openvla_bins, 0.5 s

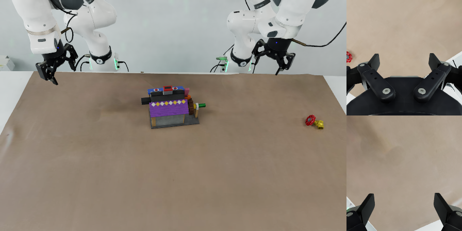R -408 -145 847, -4 60 80, -50 68 -54, 88. L 375 -187 908, -3 60 80, -77 -52 36, 87. Camera 853, 3 -60 -80

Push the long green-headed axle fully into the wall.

done
